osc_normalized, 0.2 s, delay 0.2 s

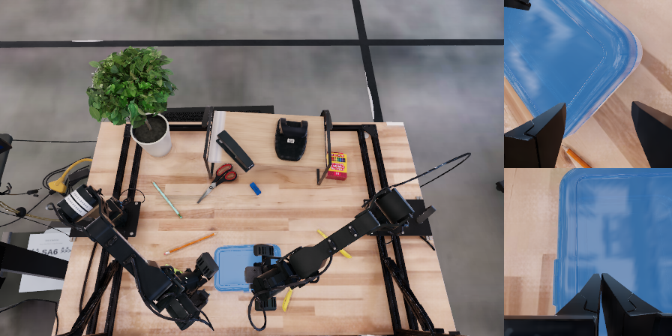R -200 6 70, 0 56 -83, 100 1 1, 0. L -189 135 74, 28 -51 -81, -54 62 -57, 45. Camera -291 14 1051, 42 -1 -91, -1 -100 1

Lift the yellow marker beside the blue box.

[0.008, -0.064, 0.017, -0.055, -0.035, 0.098, 1.00, 0.074, 0.011, -0.001, -0.035, 0.036, 0.089, -0.13]
